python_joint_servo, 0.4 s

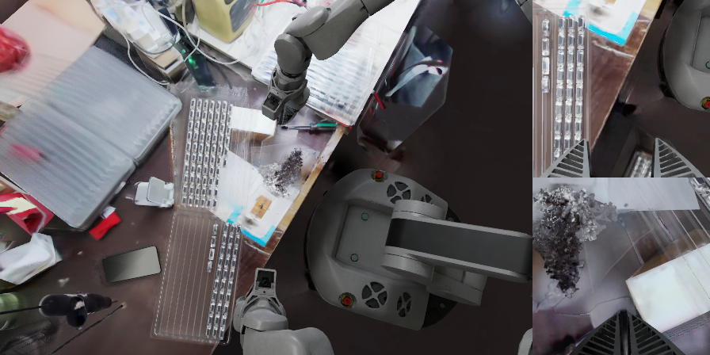R joints 49 -42 -119 -92 52 -49 41, 529 -185 87, 2 13 -99, 96 -28 -2, 6. L joints -78 69 140 -121 -36 50 -50, 449 298 171, 7 -7 -99, -98 -19 -6, 59. Camera 448 220 1153, 7 -21 -97, -96 -29 0
right.servo_j([0.847, -0.736, -2.076, -1.601, 0.905, -0.855, 0.724])
right.gripper.move(0.006)
left.servo_j([-1.360, 1.204, 2.452, -2.116, -0.629, 0.867, -0.876])
left.gripper.move(0.059)

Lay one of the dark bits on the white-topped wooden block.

right.servo_j([0.868, -0.700, -2.151, -1.513, 0.688, -0.520, 0.919])
right.gripper.move(0.000)
left.gripper.move(0.060)
